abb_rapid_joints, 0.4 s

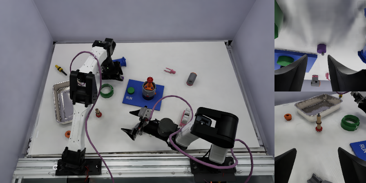R joints 65 104 23 81 0 -1, 180 81 111, 42 91 0, 91 -42 1, 85. L joints -14 146 133 -76 8 -105, 477 131 34, -3 -16 -99, 100 2 -3, 41. Camera -155 47 969, 50 -1 -87, -1 -100 1
T_ROB_R: MoveAbsJ [64.8,103.6,23.2,80.6,0.2,-1.3], vmax, fine, tool0;
T_ROB_R: g_MoveTo 85.4;
T_ROB_L: MoveAbsJ [-13.5,145.7,133.2,-76.2,8.5,-104.8], vmax, fine, tool0;
T_ROB_L: g_MoveTo 41.5;

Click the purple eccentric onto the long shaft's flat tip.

T_ROB_R: g_MoveTo 86.2;
T_ROB_L: MoveAbsJ [-13.3,145.3,129.7,-70.9,8.6,-105.0], vmax, fine, tool0;
T_ROB_L: g_MoveTo 41.0;
